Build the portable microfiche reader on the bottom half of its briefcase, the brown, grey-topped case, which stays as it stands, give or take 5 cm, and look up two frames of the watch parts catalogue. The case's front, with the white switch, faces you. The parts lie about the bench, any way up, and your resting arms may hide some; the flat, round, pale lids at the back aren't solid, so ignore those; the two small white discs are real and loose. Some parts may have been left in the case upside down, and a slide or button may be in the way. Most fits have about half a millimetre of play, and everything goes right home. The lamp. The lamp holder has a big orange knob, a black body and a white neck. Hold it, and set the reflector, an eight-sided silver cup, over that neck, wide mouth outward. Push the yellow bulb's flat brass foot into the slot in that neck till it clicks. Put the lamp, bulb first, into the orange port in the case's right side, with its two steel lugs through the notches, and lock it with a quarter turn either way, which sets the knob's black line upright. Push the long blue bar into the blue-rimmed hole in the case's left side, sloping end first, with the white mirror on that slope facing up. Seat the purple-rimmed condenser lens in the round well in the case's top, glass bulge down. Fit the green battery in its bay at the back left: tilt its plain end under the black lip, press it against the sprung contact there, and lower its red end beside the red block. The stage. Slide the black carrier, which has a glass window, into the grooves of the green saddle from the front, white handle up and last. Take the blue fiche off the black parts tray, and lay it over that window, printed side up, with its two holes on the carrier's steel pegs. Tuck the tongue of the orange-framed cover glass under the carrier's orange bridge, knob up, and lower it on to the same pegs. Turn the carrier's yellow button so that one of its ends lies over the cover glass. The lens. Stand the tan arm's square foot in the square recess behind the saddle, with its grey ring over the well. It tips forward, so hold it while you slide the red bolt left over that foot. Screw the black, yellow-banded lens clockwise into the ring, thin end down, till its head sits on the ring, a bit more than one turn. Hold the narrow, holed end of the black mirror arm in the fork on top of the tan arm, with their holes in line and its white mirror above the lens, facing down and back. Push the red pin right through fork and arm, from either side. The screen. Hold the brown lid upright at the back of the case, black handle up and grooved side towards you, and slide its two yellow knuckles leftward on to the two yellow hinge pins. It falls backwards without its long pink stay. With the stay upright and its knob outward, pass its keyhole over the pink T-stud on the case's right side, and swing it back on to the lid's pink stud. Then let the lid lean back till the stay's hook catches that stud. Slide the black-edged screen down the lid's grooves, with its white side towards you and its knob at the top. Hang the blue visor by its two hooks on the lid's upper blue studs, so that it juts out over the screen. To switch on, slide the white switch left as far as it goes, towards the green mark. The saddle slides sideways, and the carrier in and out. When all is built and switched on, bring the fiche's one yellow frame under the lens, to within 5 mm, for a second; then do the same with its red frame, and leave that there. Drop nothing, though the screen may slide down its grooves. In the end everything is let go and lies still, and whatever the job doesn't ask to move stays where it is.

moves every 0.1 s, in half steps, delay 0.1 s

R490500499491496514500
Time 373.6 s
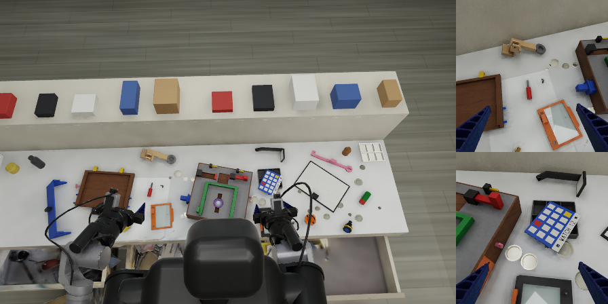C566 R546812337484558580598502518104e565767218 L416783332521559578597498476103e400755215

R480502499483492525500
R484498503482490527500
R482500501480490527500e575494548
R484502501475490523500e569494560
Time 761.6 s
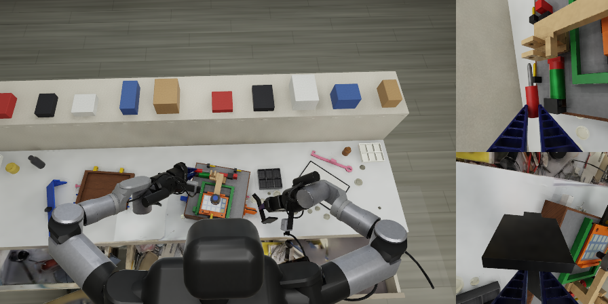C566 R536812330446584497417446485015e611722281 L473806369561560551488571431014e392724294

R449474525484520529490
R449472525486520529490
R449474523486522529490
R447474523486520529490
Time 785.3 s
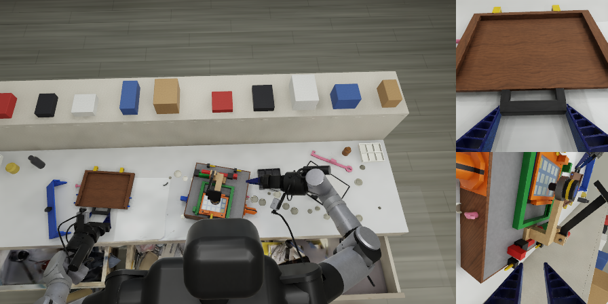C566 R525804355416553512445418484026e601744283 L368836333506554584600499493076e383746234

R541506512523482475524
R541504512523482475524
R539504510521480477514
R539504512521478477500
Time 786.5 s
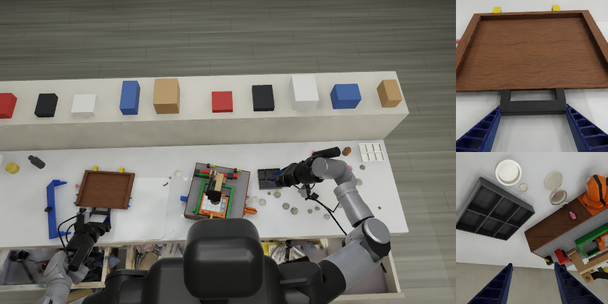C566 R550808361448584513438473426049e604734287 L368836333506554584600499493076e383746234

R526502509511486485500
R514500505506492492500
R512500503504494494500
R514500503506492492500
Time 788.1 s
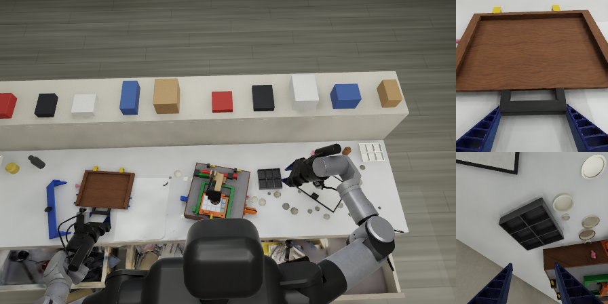C566 R563809365467592520459505409049e605730288 L368836333506554584600499493076e383746234

R541504510515476475500
R539502512515474475500
R537502512515474477500
R539504512513476477500
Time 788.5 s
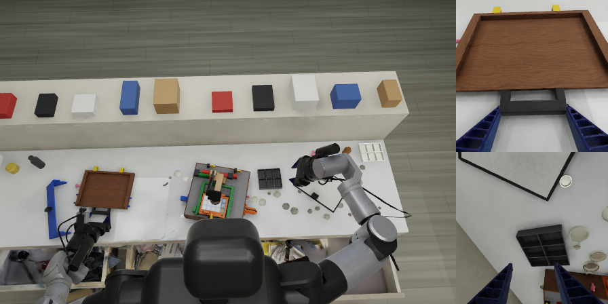C566 R572811367480595525479521404049e606728287 L368836333506554584600499493076e383746234

R539504510513474475500
R539504510513474475500
R539504510511474475500
R539504510511474475500
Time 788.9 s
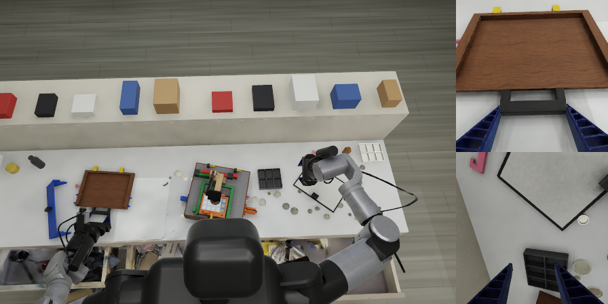C566 R581812370492594532503532405049e607726287 L368836333506554584600499493076e383746234

R537502512511474475500
R539504510511474475500
R539506510509474474500
R540506508507474474500
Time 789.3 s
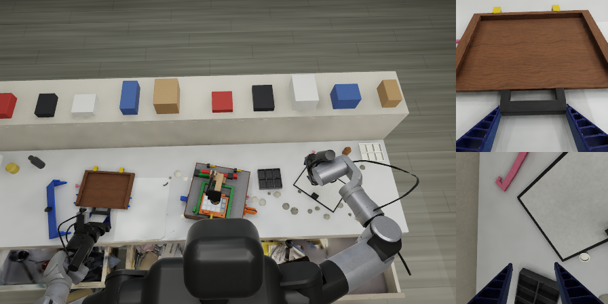C566 R590812372503592539528537411049e608725286 L368836333506554584600499493076e383746234

R539504510507474474500
R541504510509474474500e505508490
R539504510508474472500e503510490
R538506508507476474500
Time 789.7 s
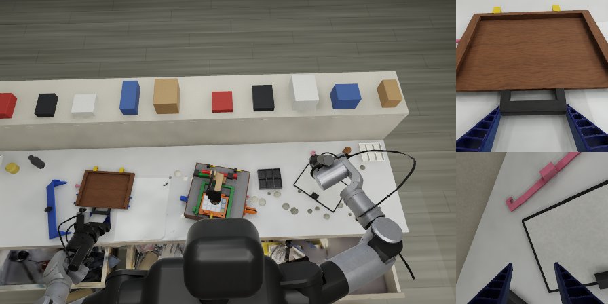C566 R599813375513588547552534421049e609725284 L368836333506554584600499493076e383746234

R535504512507476474500
R542508506506476472500
R542506508504474472500
R544506506504476472500
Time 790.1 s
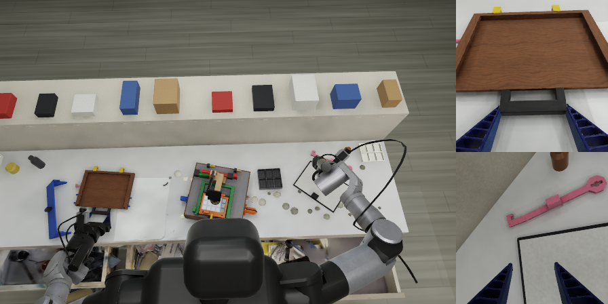C566 R607814377520582554571526435049e610726283 L368836333506554584600499493076e383746234

R543504510506476470500
R542506508504476470500
R541516510504478472500
R539520514503480476500
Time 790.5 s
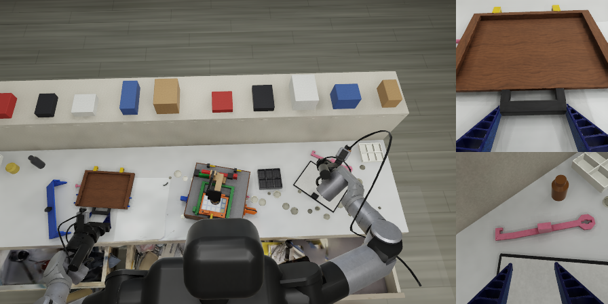C566 R616815380527574561586510450049e610727282 L368836333506554584600499493076e383746234

R528518508501486484500
R518516509500494492500
R509520511
R507518510500498498500
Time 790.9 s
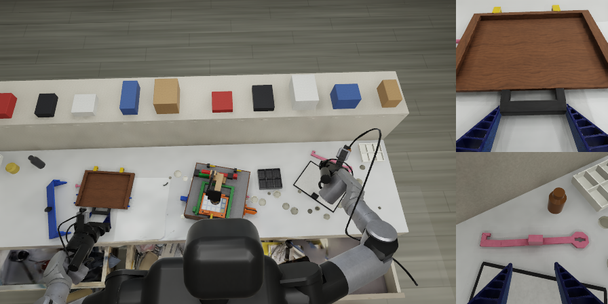C566 R621819382529571565591502458049e608730283 L368836333506554584600499493076e383746234

R508514508
R506512506500498498500
R504510506
R504510508
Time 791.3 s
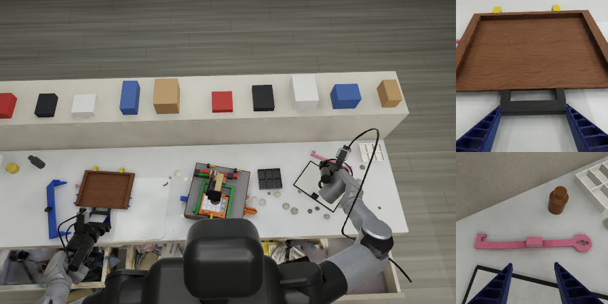C566 R622822383529570565591501459049e606732285 L368836333506554584600499493076e383746234

R506510508500498498500
R504508506
R502504502
hold
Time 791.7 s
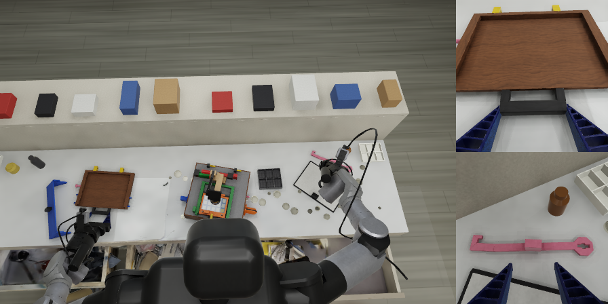C566 R623823384529570565592500460049e605734286 L368836333506554584600499493076e383746234

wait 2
R502504504
R504508508
R504510508
R506508508
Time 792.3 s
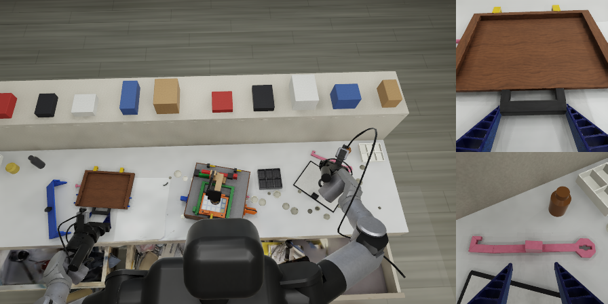C566 R623824385529570565592500460049e604734287 L368836333506554584600499493076e383746234

R506508508
R505508510
R502506506
R504506506
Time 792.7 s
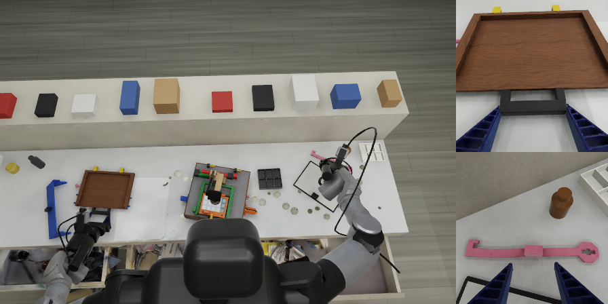C566 R624826387529570565592500460049e602736289 L368836333506554584600499493076e383746234

R504508506
R504510508
R504510508
R506508508
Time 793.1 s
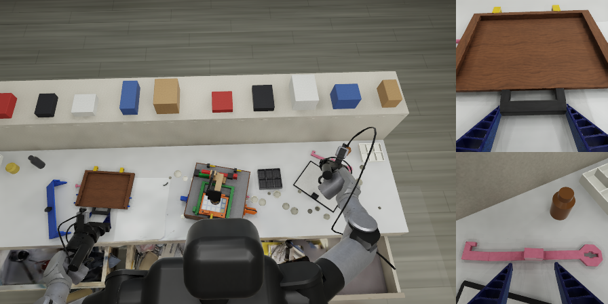C566 R624828389529570565592500460049e599737291 L368836333506554584600499493076e383746234

R506508508
R506508508
R505508510
R506506508
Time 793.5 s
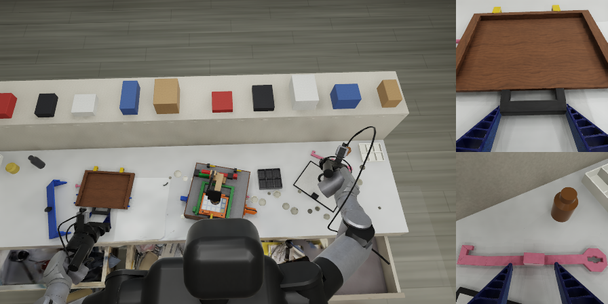C566 R625830390529570565592500460049e596739293 L368836333506554584600499493076e383746234

R506506508
R504508508
R504508508
R506506506
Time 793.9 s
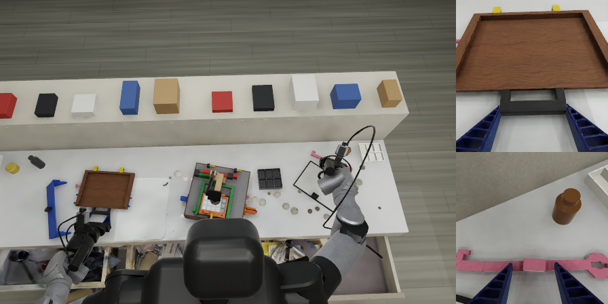C566 R626832392528570565592500460049e593740296 L368836333506554584600499493076e383746234

R504502502
hold
hold
hold
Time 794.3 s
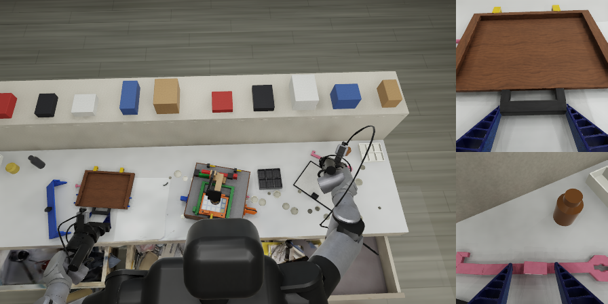C566 R626832393529570565592500460049e591741297 L368836333506554584600499493076e383746234

hold
R502500500500500500460
R502500500500500500460
R500500500500502500464
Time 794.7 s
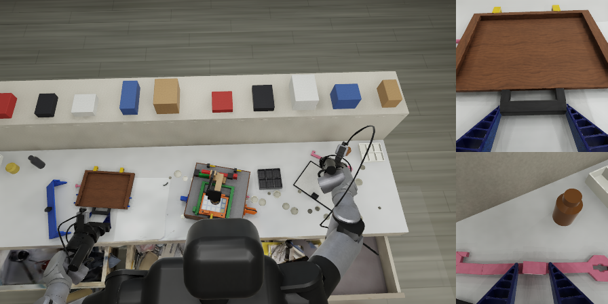C566 R626832393529570565592500460030e591741297 L368836333506554584600499493076e383746234

R498500500500500500477
R498500502500498500477
R500500500500500500477
hold
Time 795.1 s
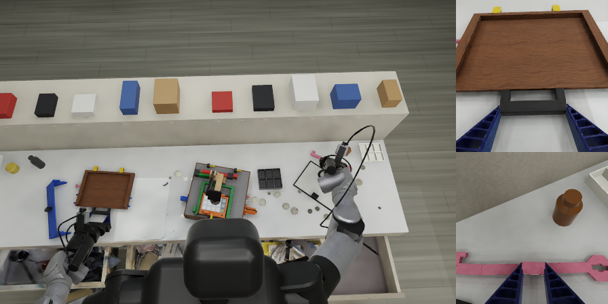C566 R626832393529570565592500460024e591741297 L368836333506554584600499493076e383746234

hold
hold
hold
L500474502
L498446502
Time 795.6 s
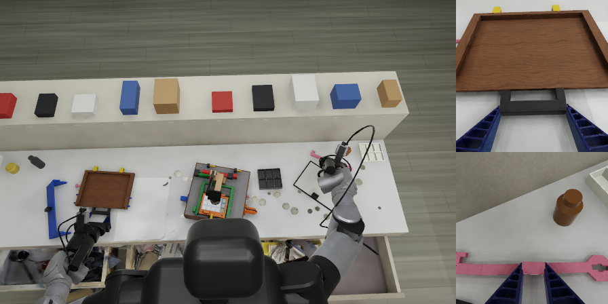C566 R626832393529570565592500460024e591741297 L369835333506555584600499493076e383744234

L489420513500490492490
L487412523501482484490
L482416529501478480490
L478424533501474478490
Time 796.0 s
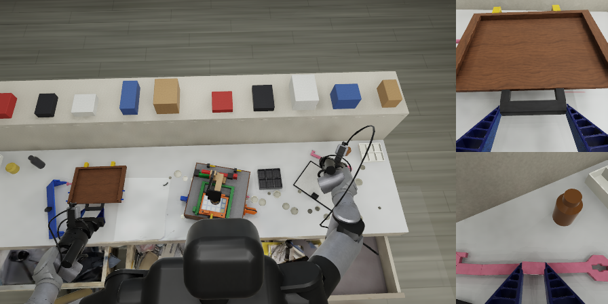C566 R626832393529570565592500460024e591741297 L366821335502555583600491503076e378734231

L476426533501472478490
L478426533501472478490
L478426533501472478490
L476424535501472478490
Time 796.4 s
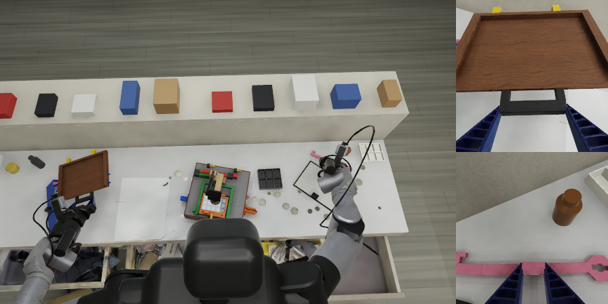C566 R626832393529570565592500460024e591741297 L360807341493556583593474525076e375724232

L478428533501472478490
L482430533501472478490
L488436529503472478490
L492436530503474478490
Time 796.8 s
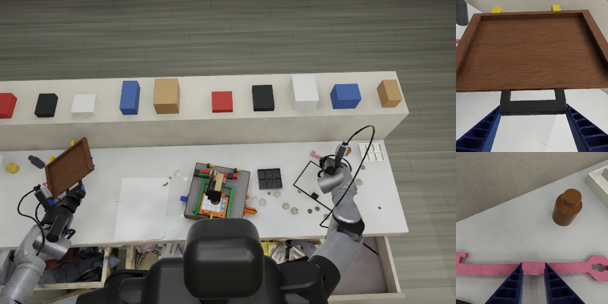C566 R626832393529570565592500460024e591741297 L355793346485558580580459545076e373715235

L498442528501472476490e495468518
L502442530503472476490
L506448528503474476490
L508448529503474476490
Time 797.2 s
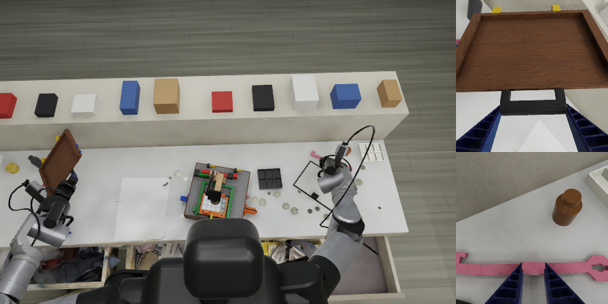C566 R626832393529570565592500460024e591741297 L355784350479560577562447558076e372711237

L510446529505474478490
L512448529505474478490
L516450529505474476490
L517450527503474476490
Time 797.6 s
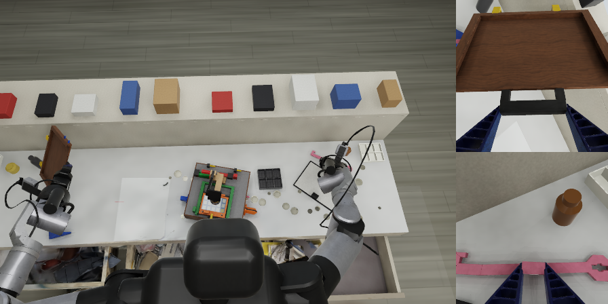C566 R626832393529570565592500460024e591741297 L356774355474564572534436569076e372709240

L519450527503474476490
L521450527505474476490
L523454527505474476490
L523458525503474476490
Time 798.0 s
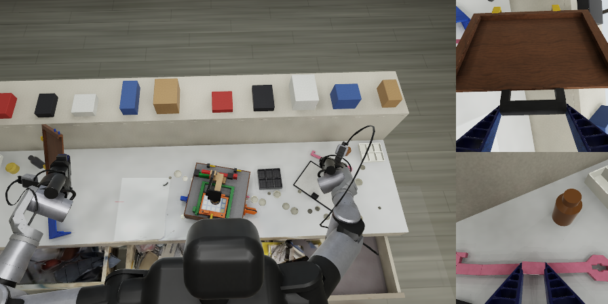C566 R626832393529570565592500460024e591741297 L360766360472568568506431572076e372706246

L525458525505474476490
L525458523505474474490
L527460522503476474490
L527458524503476476490
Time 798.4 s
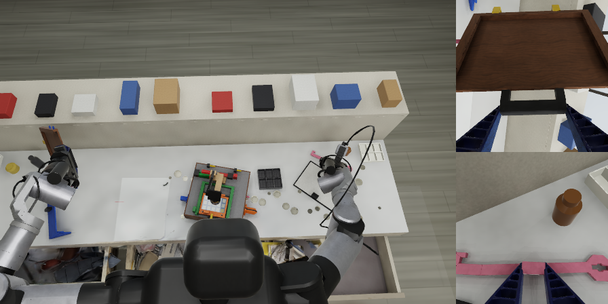C566 R626832393529570565592500460024e591741297 L365758364472572564478431569076e372701253

L531460524505474476490
L531460522505474476490
L521476515503488486490
L510488509
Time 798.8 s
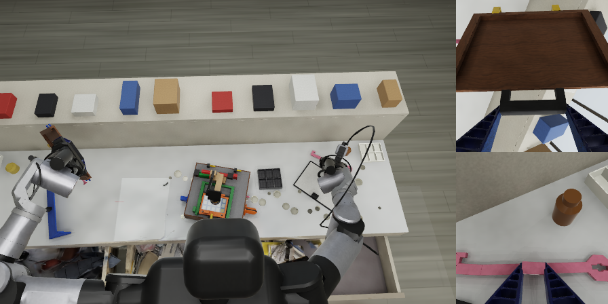C566 R626832393529570565592500460024e591741297 L371752367474575561455435561076e373697258

L498496502
hold
L500496502
L500496502
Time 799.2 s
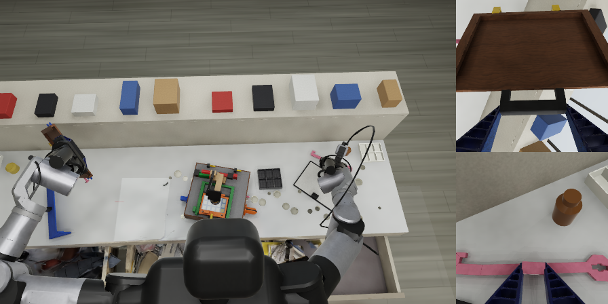C566 R626832393529570565592500460024e591741297 L372751368475575561454435561076e373698260

hold
L518484509503488488490
L533470516503476476490
L549462525506476470490
L553464525506478470490
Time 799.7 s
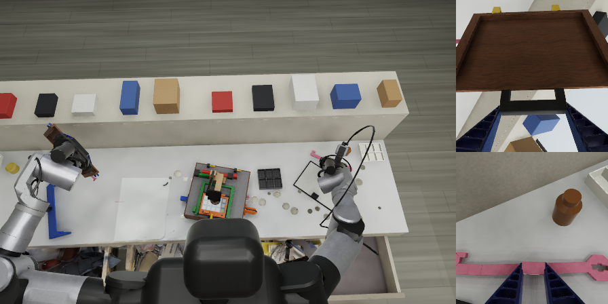C566 R626832393529570565592500460024e591741297 L376748370476577559440441554076e374702264

L559470523504478470490
L563470524504478470490
L567472522504480472490
L567476520501482474490
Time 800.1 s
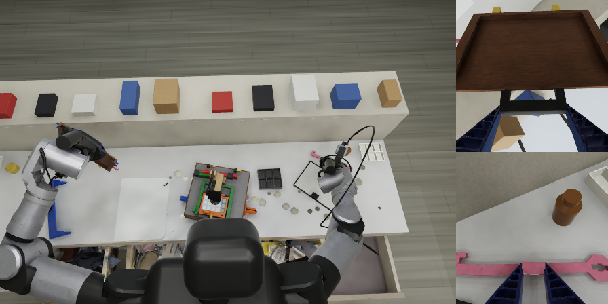C566 R626832393529570565592500460024e591741297 L388742374484580557420455541076e377707273

L551484515501488480490
L553486515501490484490
L563488514499488482490
L575486516501490478490
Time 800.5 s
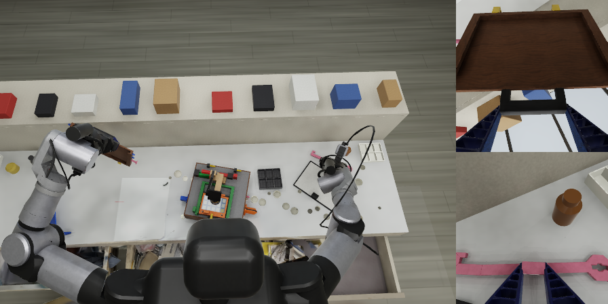C566 R626832393529570565592500460024e591741297 L400739377490582556411468532076e381709281

L541490510501494488490
L542496508501496490490e511492517
L558496509499492486490e517492523
L575494512499494484490
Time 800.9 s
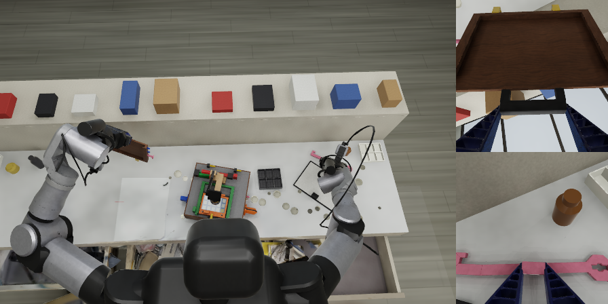C566 R626832393529570565592500460024e591741297 L411737379496583556406478526076e384709287

L550494509501496490490
L546498507498496492490
L560500507497496490490
L576500510499498488490
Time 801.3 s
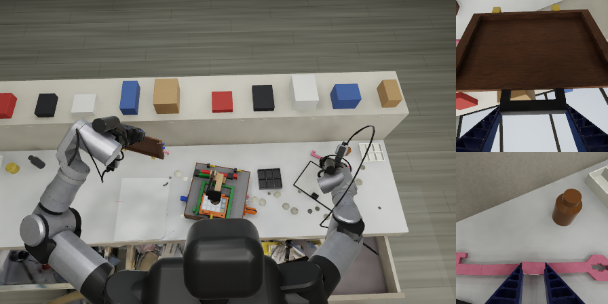C566 R626832393529570565592500460024e591741297 L423737381501584555404487523076e389709293

L544500506500498492490e513488513
L548502505498498494490e513486513
L558504505498496494490
L576506506496500492490
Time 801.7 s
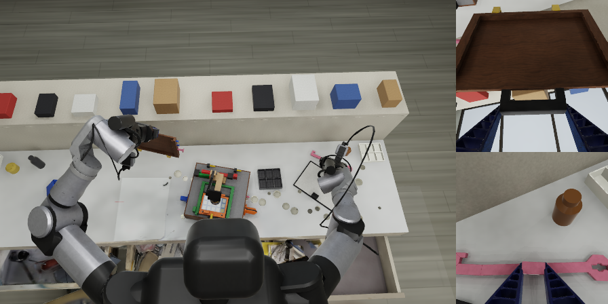C566 R626832393529570565592500460024e591741297 L435737383505584554402493520076e393709297

L546504503
L546504503498500498490
L558510503498498496490
L576512502498500494490e533490524
